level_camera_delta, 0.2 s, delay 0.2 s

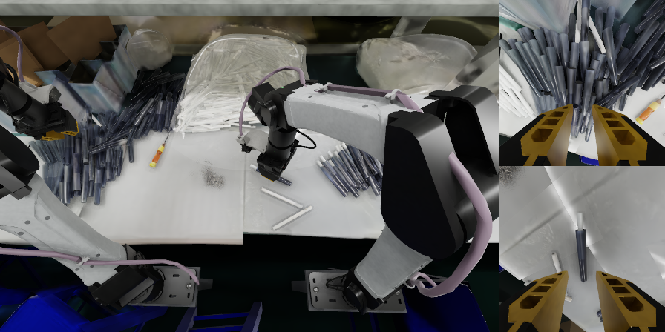R 64 516 275, -2 100 -1, 50 1 86, 36. L -496 458 353, -5 98 18, 94 -1 35, 25. Camera 573, -1 88 48, 100 1 0

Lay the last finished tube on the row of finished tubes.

R498505500500496497501 L500500500500500500499
